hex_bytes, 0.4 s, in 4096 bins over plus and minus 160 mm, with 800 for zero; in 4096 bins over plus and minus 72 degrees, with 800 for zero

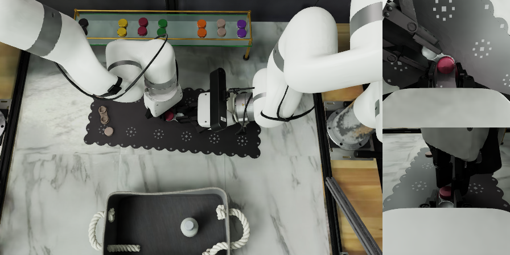R -34 953 381, -94 34 2, 2 0 100, 22. L -78 956 391, 0 100 0, -79 0 -62, 30. Camera 978, -1 94 34, 100 1 0

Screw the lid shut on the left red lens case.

8008057FF800800800D2C8098427F77FF7FD511855
